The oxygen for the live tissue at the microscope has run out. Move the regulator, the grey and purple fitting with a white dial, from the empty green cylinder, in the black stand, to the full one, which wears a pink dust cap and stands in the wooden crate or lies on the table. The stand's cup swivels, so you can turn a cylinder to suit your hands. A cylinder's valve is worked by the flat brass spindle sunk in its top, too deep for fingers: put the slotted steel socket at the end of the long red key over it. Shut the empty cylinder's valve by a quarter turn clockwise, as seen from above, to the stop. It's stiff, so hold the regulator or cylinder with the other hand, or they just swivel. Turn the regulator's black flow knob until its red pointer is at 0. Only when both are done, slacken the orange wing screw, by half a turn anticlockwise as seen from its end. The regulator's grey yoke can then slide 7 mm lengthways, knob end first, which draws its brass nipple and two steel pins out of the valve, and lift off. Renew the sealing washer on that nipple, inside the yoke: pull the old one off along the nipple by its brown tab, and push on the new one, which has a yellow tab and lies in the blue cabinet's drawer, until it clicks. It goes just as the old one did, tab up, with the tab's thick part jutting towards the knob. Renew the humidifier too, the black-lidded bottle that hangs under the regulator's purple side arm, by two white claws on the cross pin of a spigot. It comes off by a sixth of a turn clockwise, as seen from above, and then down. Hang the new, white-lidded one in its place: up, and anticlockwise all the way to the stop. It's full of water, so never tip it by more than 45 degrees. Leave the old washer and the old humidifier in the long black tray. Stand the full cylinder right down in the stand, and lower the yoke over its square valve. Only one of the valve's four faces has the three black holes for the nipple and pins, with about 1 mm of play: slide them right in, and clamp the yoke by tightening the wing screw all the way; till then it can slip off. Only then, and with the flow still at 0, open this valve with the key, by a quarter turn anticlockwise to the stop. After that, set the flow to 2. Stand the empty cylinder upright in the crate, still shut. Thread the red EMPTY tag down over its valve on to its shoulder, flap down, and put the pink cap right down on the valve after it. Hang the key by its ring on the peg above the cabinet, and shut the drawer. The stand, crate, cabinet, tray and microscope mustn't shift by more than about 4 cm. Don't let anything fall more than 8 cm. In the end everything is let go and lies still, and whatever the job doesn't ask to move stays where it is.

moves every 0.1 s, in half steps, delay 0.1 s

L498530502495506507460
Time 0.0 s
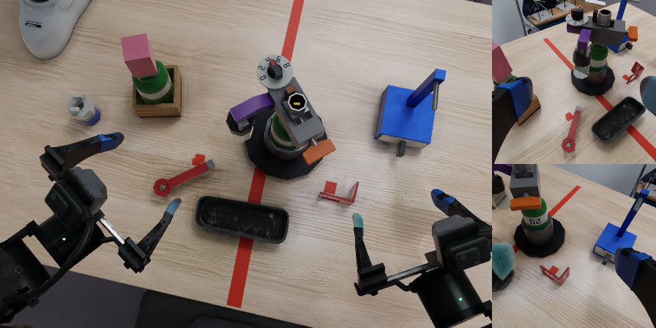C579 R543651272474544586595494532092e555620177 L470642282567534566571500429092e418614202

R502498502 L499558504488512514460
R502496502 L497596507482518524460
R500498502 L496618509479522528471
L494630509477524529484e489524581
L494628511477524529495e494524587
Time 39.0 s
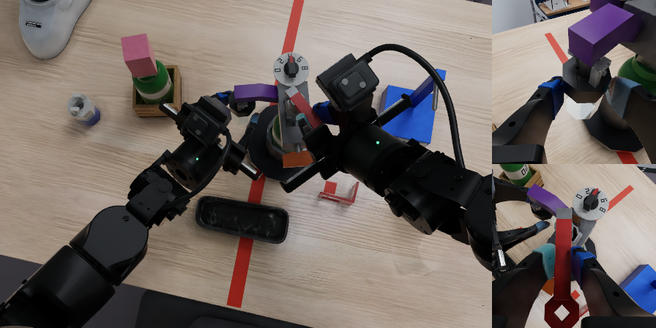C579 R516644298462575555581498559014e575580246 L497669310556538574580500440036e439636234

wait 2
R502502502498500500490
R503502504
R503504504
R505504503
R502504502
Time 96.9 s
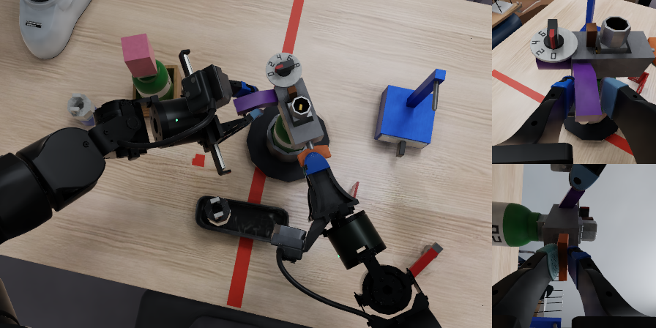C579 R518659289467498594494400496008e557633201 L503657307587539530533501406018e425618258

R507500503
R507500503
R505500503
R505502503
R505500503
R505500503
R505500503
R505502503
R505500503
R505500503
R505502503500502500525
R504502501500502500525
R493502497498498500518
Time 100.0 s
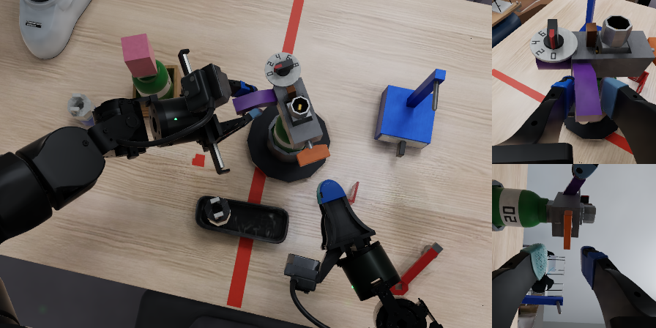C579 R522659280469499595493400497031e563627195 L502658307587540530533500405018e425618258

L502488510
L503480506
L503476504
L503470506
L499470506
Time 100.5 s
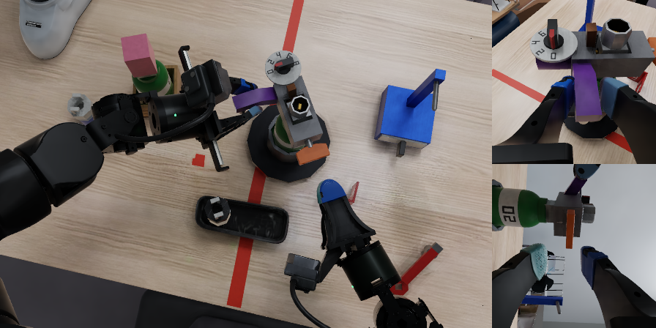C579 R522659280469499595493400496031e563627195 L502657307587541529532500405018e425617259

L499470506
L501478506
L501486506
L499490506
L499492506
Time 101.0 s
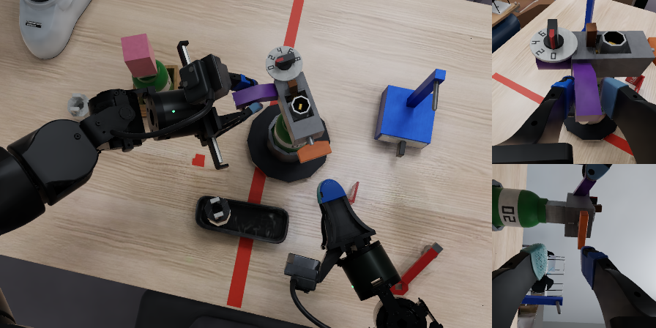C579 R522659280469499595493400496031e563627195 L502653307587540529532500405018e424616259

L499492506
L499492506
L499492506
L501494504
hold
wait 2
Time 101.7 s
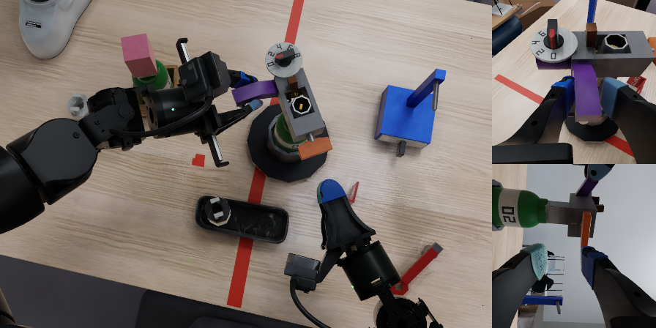C579 R522659280469499595493400496031e563627195 L502652308587539530532500405018e423616259

hold
R508498499492504512494 L500488502
R518494497486508525494 L500476500
R527492491479512539500 L500466500
R535492490474516547500 L500462500
R536492487471518552500 L500454500
R536494487471516552500 L502446500
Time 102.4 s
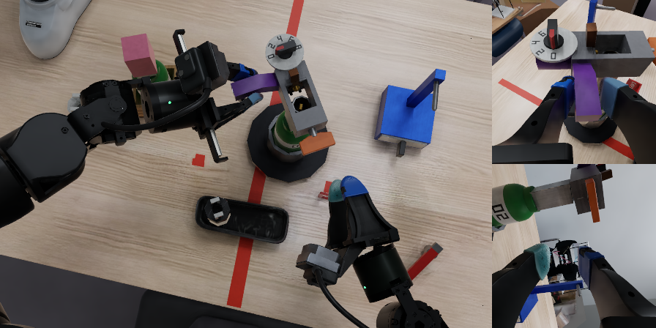C579 R529656280480505598526404510026e565624194 L502646308587540530533500405018e421613259

R536492485471514550500 L502450500
R536492485471516550500 L502460500
R534490486473516550500e510474476 L506470479490498512490
R534492486473516552500e508472476 L513470461480496522490
R536492485471516554500 L524462432467496530490
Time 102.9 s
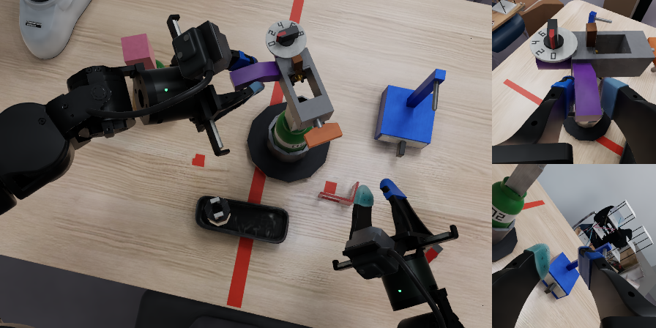C579 R538653278490521597570432522026e569618190 L503636307583546530535496407018e419609260

R534492484471514552500 L528460420460492538490
R534488486473516550500 L530478411459494540490
R532490486473516550500 L534500410458496538490
R528492487476512545500 L530526419462496536490e567530534
R526494487477510541500 L525538428467496532490e569538524
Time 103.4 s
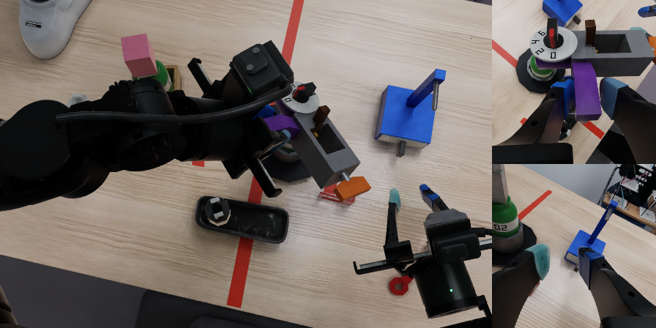C579 R548650276490539591596479519026e573610187 L508632288559580513550477416018e426607268

R518496489483508528500 L519530448476496523490
R513498492489506516500 L512524465483498515490
R503502493494502509500 L506514487492498510490
R501500496 L503508495
L502504498
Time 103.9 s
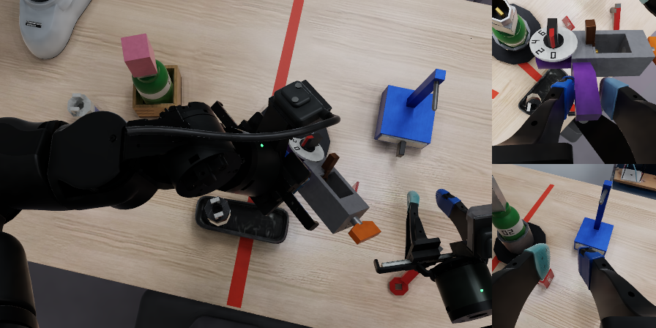C579 R552649275487546588599500514026e574606186 L511637278547588501556471422018e435611271

L500504498
L500504498
L500504498
L502504498
hold
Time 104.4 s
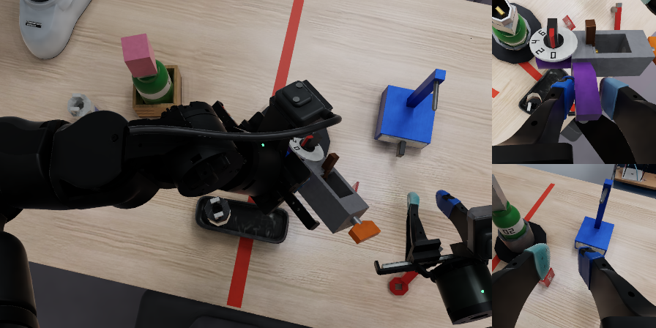C579 R552649275487546588599500515026e574605185 L511638278546589501556472422018e436611272

hold
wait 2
R496498501506490491500
R490494502511480484500
R489492504517468472500
R487492505522460463500
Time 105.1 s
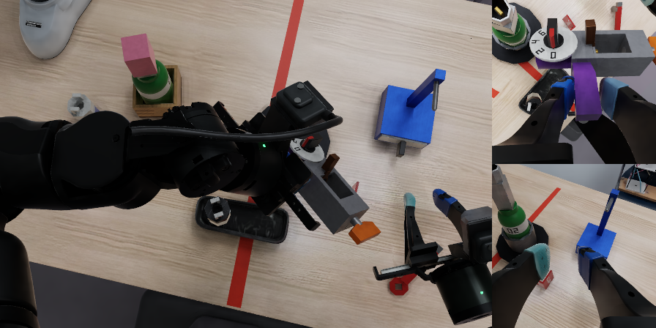C579 R550648275481543589597492524026e575604187 L511638278546589501556472422018e436611272

R489490506525458461500
R487488508525458461500
R487490508525458461500
R487486508527458460500
R490486510527458460500
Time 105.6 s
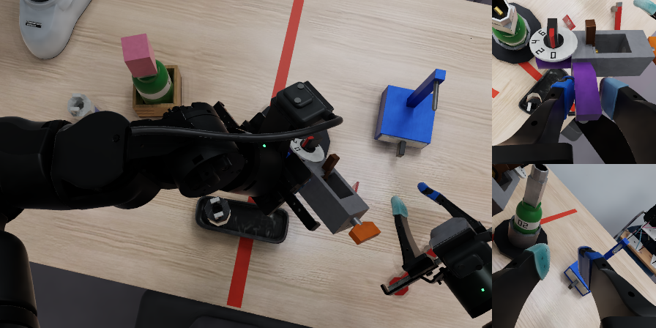C579 R544645275460533586573455551026e579602192 L511638278546589501556472422018e436611272

R488486510527458460500
R490484512529458460500
R490482512530458462500
R490482512528458462500
R488482512528458462500
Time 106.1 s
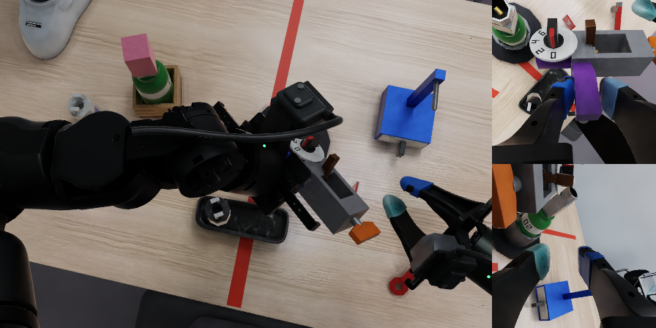C579 R540642275439532573530424558026e581603198 L511638278546589501556472422018e436611272

R488480514530460462500
R489480516532460464500
R486480515530458464500
R486480515530458464500
R484476515532458466500
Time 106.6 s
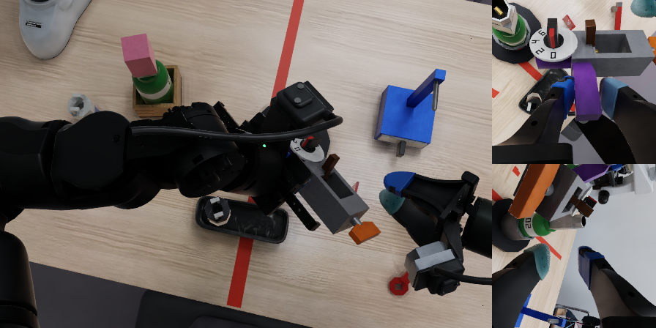C579 R536640276426541554481411541026e582605204 L511638278546589501556472422018e436611272

R483478515530458466500
R481478516530458464500
R478476514530456464500
R478474512530456466500
R478476514532456466500
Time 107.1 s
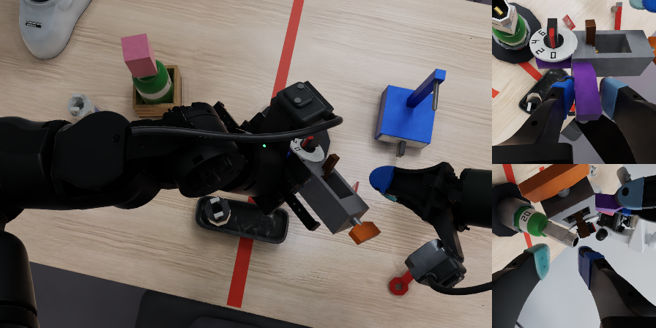C579 R533638277425556536443418508026e581608213 L511638278546589501556472422018e436611272

R480478512529460470500
R479480510524464475500
R485484507519474480500e506476531
R487488506514480487500e508470523
R499490506509490492500
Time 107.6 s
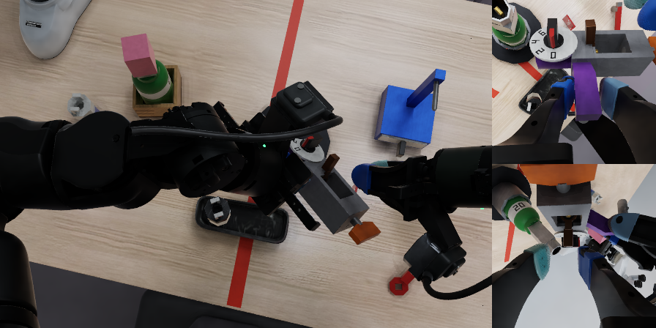C579 R528635277429566525429433475026e581608222 L511638278546589501556472422018e436611272

R504490509506498497500
R503496506
hold
hold
hold
R489512504
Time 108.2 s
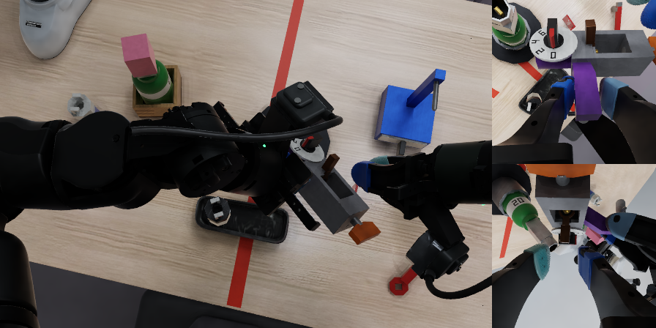C579 R528634278430567525429436472026e582606224 L511638278546589501556472422018e436611272

R477524506498498500500
R469532508
R465534508e492502524
R469528508e498494521
R481516508
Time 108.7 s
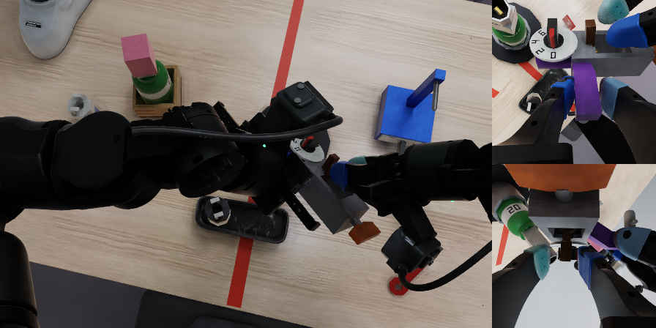C579 R523640279430567523429436472026e580608226 L511638278546589501556472422018e436611272

R490504510502502500474
R495502505500500500474
R499500504500500500487
R501502504500500498491
R500502502500500498491
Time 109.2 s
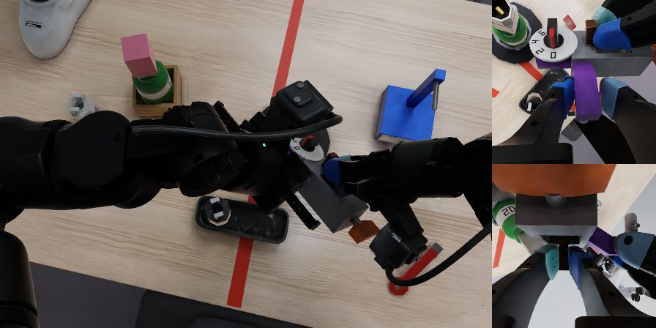C579 R521641280430567523429435471010e580607228 L511638278546589501556472422018e436611272

R500502502500502500491
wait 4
R505498495
R508496490
R510494488
R511494484
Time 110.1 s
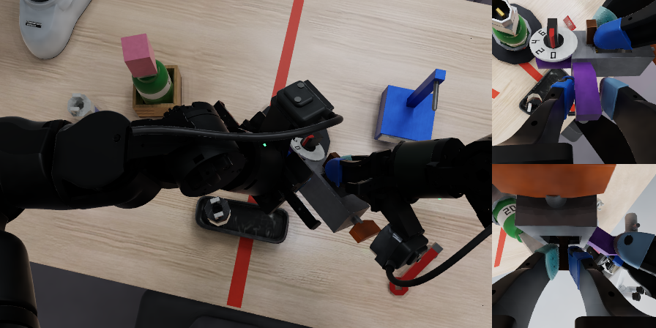C579 R521641280430567524429436472010e580607228 L511638278546589501556472422018e436611272

R512494486e512478488
R509494484e512476488
R511484496
R512474510
R515470517
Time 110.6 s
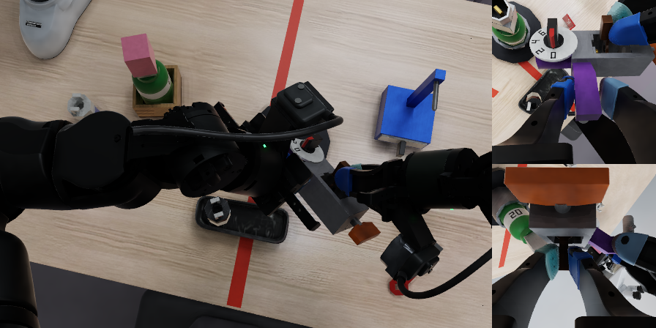C579 R524640278430568524429435473010e582603225 L511638278545589500556472422018e436611272

R517466525
R515468524
R508470519
R502480510e502484510
R499488504e503486506
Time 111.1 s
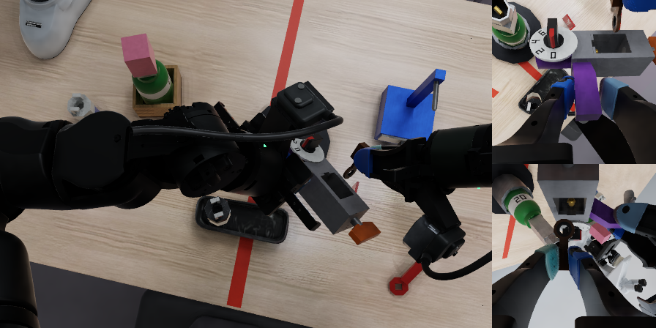C579 R528634282430568524428436474010e582602227 L511638278546589500556472422018e436611272

R500496502
R500496502
hold
hold
hold
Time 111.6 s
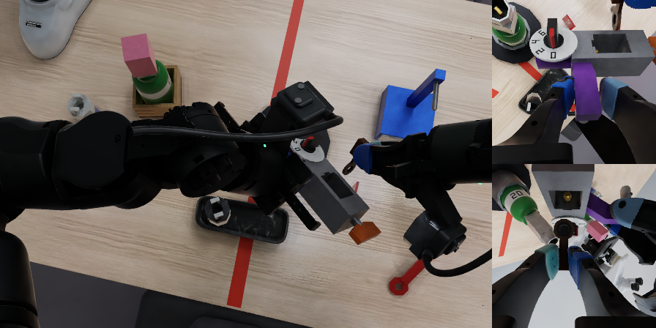C579 R527633283430567524429436472010e582600228 L511638278546589500556472422018e435611271

hold
hold
R518484489498502498491 L471498509509500494490
R536470477496506499491 L444494518518498487490
R525498459486528499491 L407494527527496483490
R504530444475546498491 L392490530534498477490e376468391
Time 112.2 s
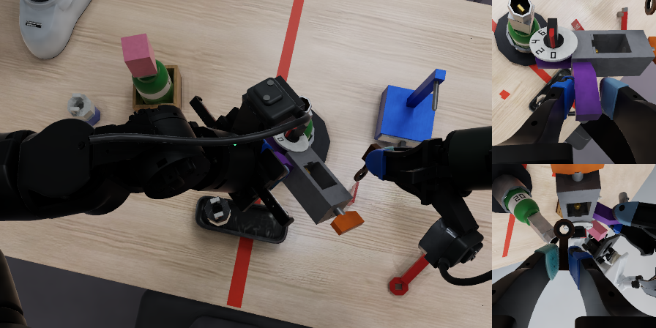C579 R531630280431568525428435477010e584598224 L504637281552585509555475420018e426609266

R489556427467550498491 L393494528531496482490e392450388
R487566421465552498491 L408496521526498485490
R485566419465552498491 L435496514518500489490
R485566417463552499491 L451500509511498494490
R483566418464550501491 L478500504506500497490
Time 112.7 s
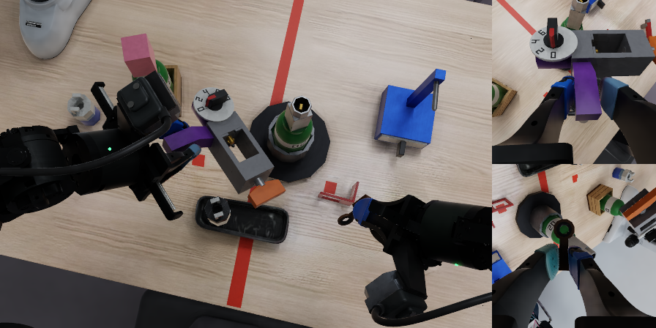C579 R528641267446575539429435528010e586594212 L482635288564571529554486417018e405596245

R480566416462550501491 L490502500
R476564427462550501491
R472562438462548503491
R464560468464548503491
R455560490464548505491
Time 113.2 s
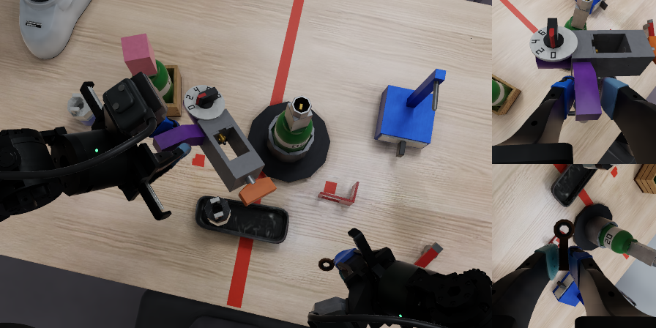C579 R525656254466586538455450574010e585597209 L480635288564571530554487417018e404593243

R446558516469548506491
R445556531470548505491
R442554537471548507491
R441554541471550507491
R443554541472552505491e437564556
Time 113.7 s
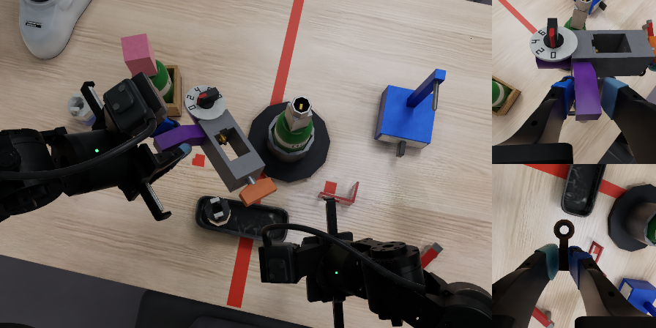C579 R517671259481595524496475597010e576617220 L480635288564571530554487417018e404593243

R443552541472552505491e434554553
R448548540474546503491
R451544542476544504491
R461548530485528505491
R475554517492514503491
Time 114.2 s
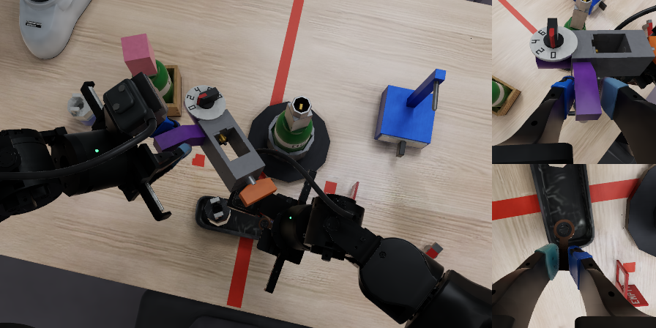C579 R507685267487599507537498593010e562629229 L480635288564571530553487416018e404593243

R485548507498506502491
R489540498
R491522494498500502514
R493510493498500500509
R493502497498498502506
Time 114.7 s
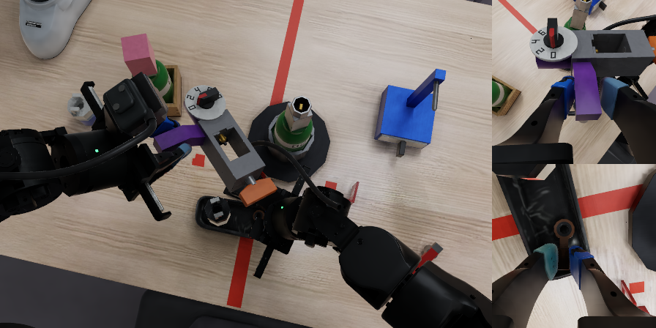C579 R506694270487599507542499591015e557631231 L480635288564571530553487416018e404593243

R493502497
R495500497
R493500497
R495500497
R495500497
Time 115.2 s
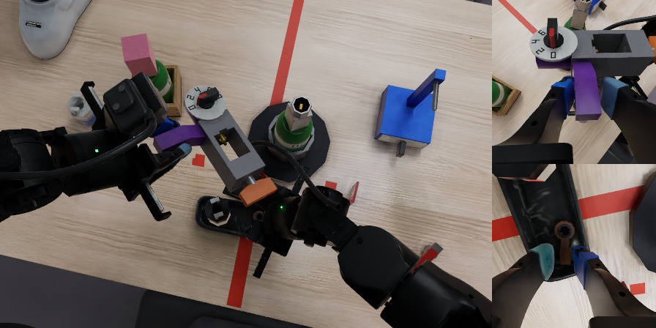C579 R506694270487599507542500591019e557632231 L480635288564571530553487416018e404593243

hold
hold
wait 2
R500476500
R500454500
R501448504
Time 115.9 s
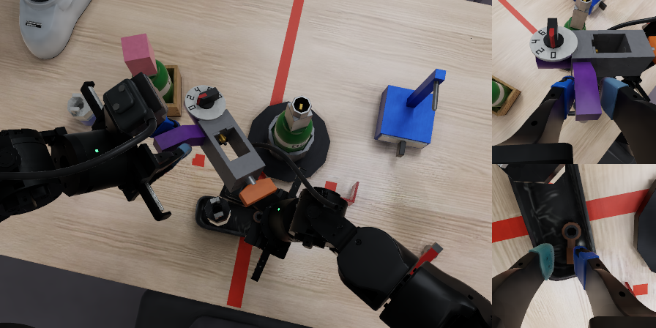C579 R504691268485599505541502591019e557632231 L480635288564571530553487416018e404593243

R510456508
R526474518508516501518
R542490527515528503518
R571502532521544506510
R586508527522552508500
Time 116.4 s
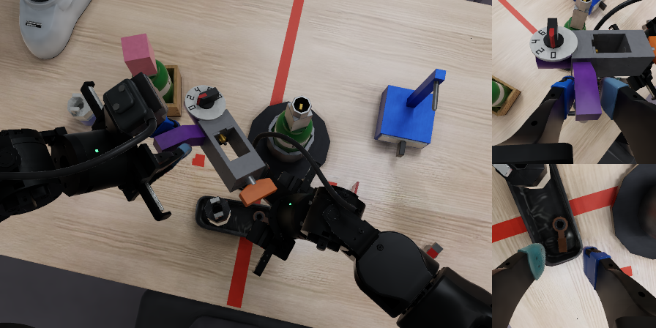C579 R507684273482597514552497585035e561630228 L480635288564571530553487416018e404593243

R596510527522556508500
R596512525522556508500
R594510525524556510500
R594512523522556510500
R596514523520558509500
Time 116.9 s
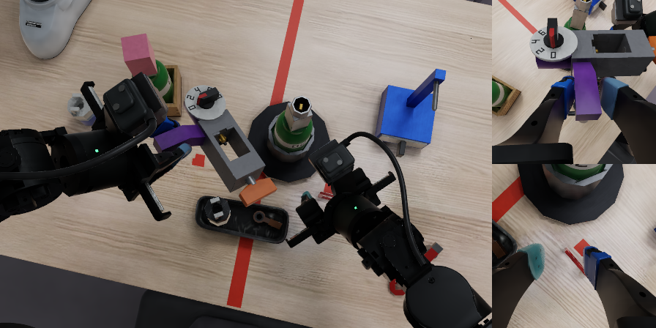C579 R527684282484588545586490550036e568627215 L480635288564571530553487416018e404593243

R594514523520558509500
R590512524522556510500
R588512524523556512500
R573512521518550511500
R562512517516544509500
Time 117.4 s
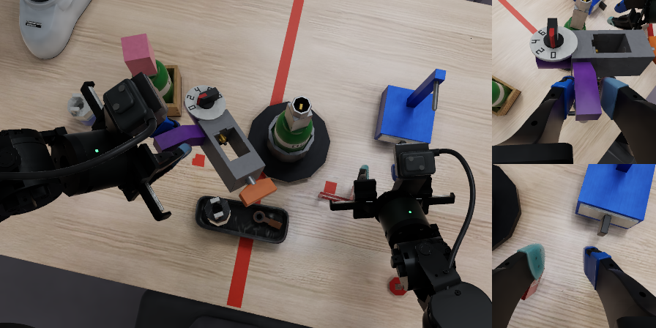C579 R549685290503575565600494502036e567628209 L480635288564571530553487416018e404593243

R543508514512532508500
R532506508507522505500
R515502505505512503500
R508502501e489508496
R506502499
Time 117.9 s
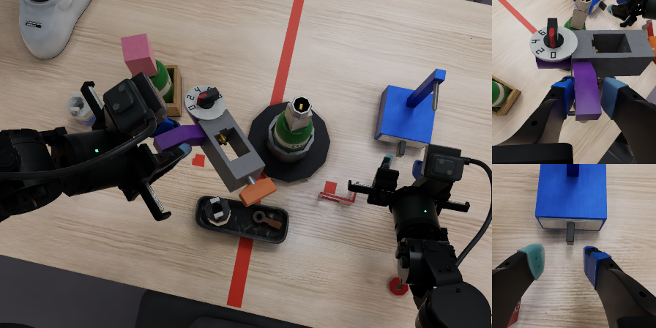C579 R557686292513570570598500481036e563630208 L480635288564571530553487416018e404593243

R504504497
R502504498
R504502499
R504502499
hold
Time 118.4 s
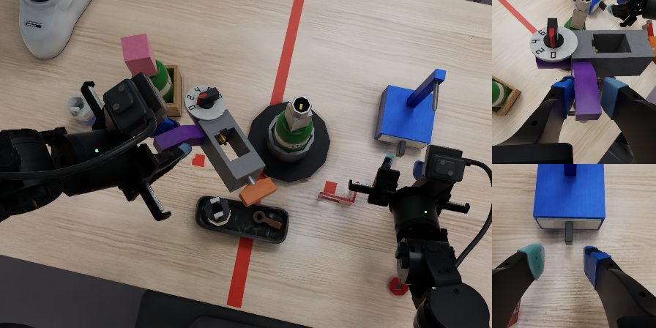C579 R557687292514570570598501480036e562631208 L480635288564571530553487416018e404593243

hold
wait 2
R504512511
R506526523498502498500
R507530535
R500524545
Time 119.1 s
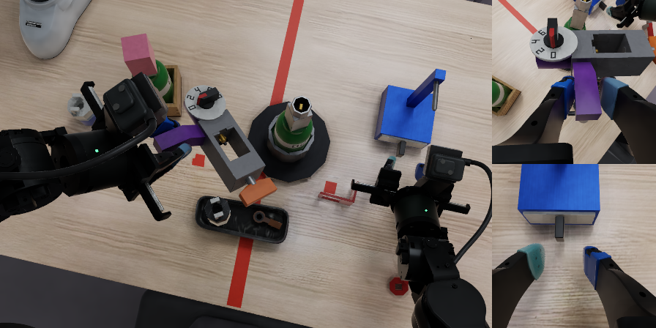C579 R560691293516572567598499479036e561632210 L480635288564571530553487416018e404593243

R501520536
R500514531
R497504519502498500464
R494498511502498500464
R495496507502498500479
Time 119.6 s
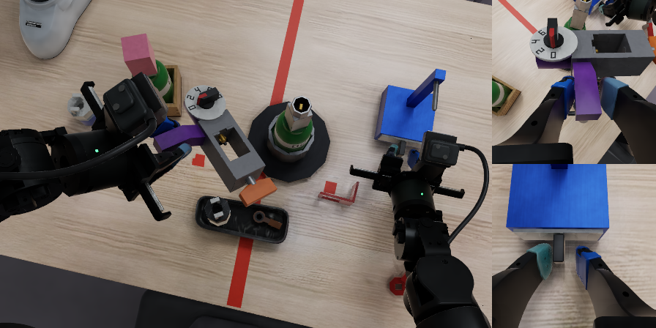C579 R560696299515572568598499479015e557634217 L480635288564571530553487416018e404593243

R499496504502500500492
R499496504502500500492
R499496504502500500492
R499496504
R499496504
R499496504
R501496504
R501498504
R500498502
hold
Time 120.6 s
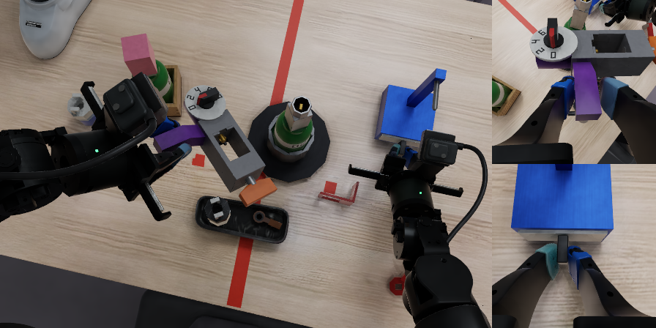C579 R560696299515572568598500479009e557634217 L480635288564571530553487416018e404593243

hold
R497498486
R495498470
R488498455
R488500445
R489500443
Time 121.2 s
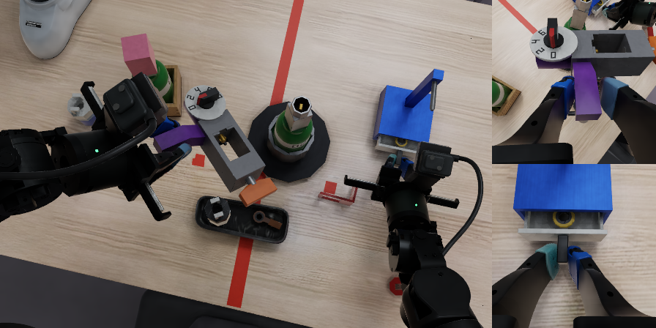C579 R558696295515572568598500479009e557634214 L480635288564571530553487416018e404593243

R489500443
R491500451
R493500461
R496500476498500500522
R500500488498500500522
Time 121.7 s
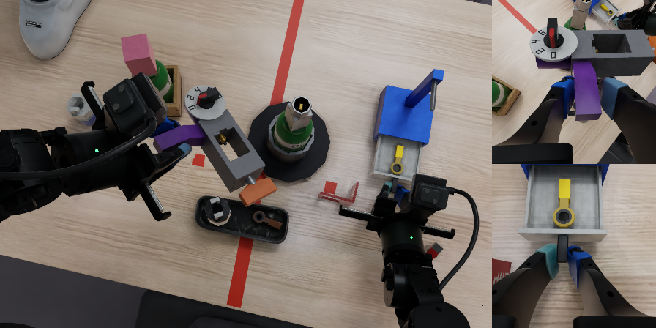C579 R555696284515571568598500479011e559633204 L480635288564571530553487416018e404593243

R501502494498500500516
R505504493
R504506491
R502506491
R503504493
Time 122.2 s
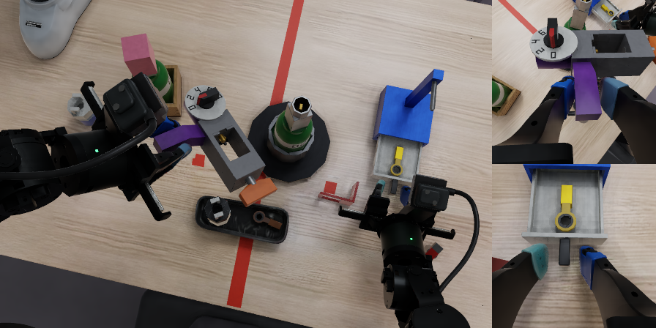C579 R555695284515571569598500480029e559632204 L480635288564571530553487416018e404593243

R502502498
hold
hold
hold
R499476492
R497452486
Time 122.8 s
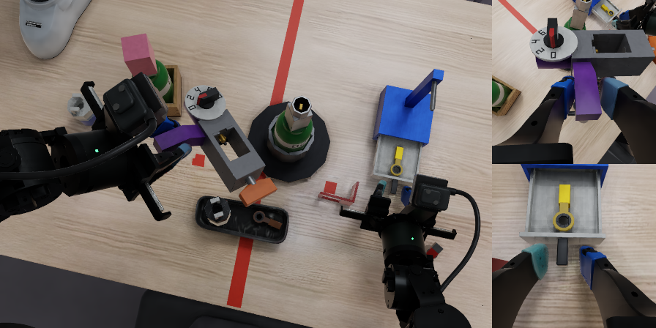C579 R555694284515571569598500479029e560632204 L480635288564571530553487416018e404593243

R505452517487500505500
R513468548471498507500
R516468566478500504500
R512468567492498501500
R503486536
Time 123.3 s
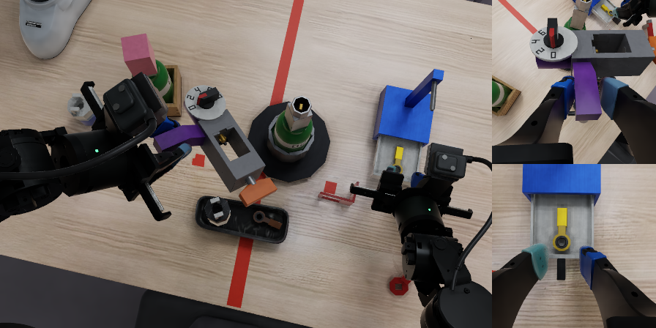C579 R557687289512582555598500479029e565629208 L480635288564571530553487416018e404593243

R501496516
R499502504
R498504500
R496502501
R496502501
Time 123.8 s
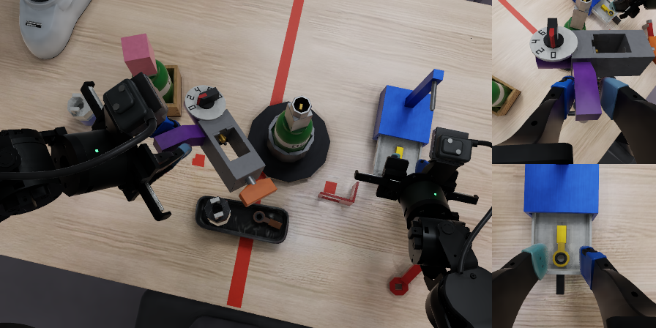C579 R558686292512583555598500480029e565629211 L480635288564571530553487416018e404593243

hold
hold
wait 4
R499520516
R498540533498496500500
R499540537
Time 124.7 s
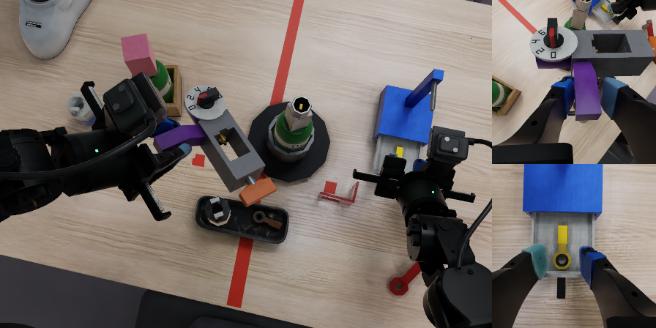C579 R558689293511584553598500480029e564630213 L480635288564571530553487416018e404593243

R501530536
R502514522504500499471
R498502511502500500471
R498500500500500500484
R500500500500500500491
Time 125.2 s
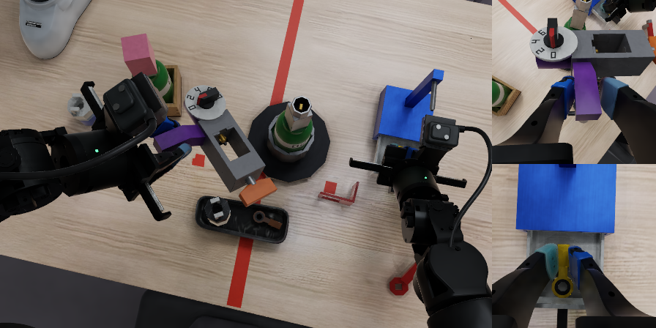C579 R558694298510583554598500481010e560632219 L480635288564571530553487416018e404593243

R500500500500500500491
R500500500500500500491
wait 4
R500488498
R499474496
R500458498
R507454495
R509460494
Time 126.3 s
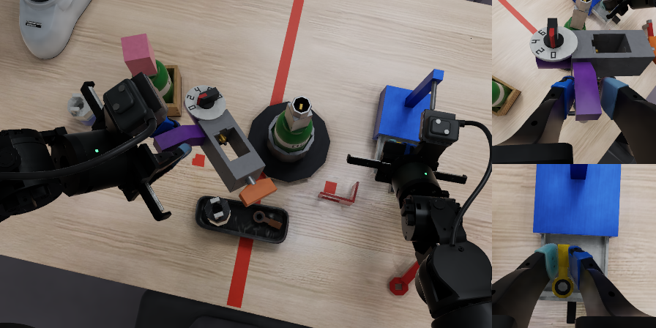C579 R556689299509583554598501483010e562631218 L480635288564571530553487416018e404593243

R507468495
R514484475500488498491
R519496458500474498491
R536506428499458494491
R543508413497448492491
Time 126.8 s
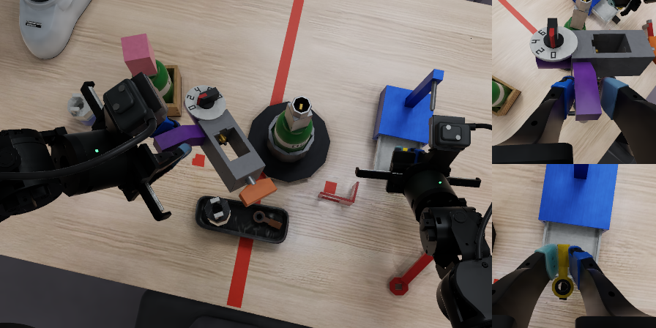C579 R557684294501583556600502497010e568627213 L480635288564571530553487416018e404593243

R551512401494444491491
R551512401496442491491
R552516397494444489491
R551514399492444489491
R549512401492442491491
